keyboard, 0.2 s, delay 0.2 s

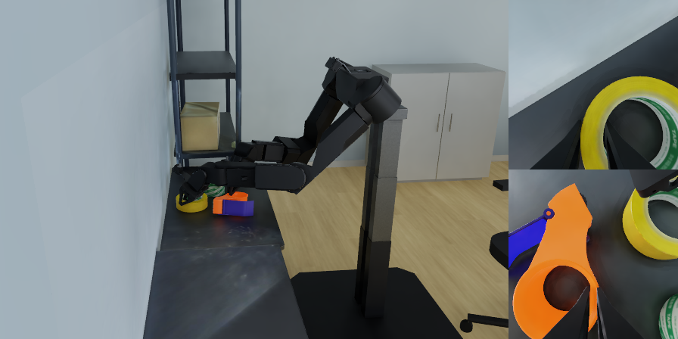R -90 744 1786, -35 84 -42, -77 -1 64, 7. L -260 759 1735, -55 79 28, 45 -1 89, 23. Camera 796, 0 34 94, 100 0 0

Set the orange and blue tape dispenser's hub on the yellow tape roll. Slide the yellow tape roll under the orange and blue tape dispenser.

R> d8 r13 w16 k1 j1 x7 L> x23
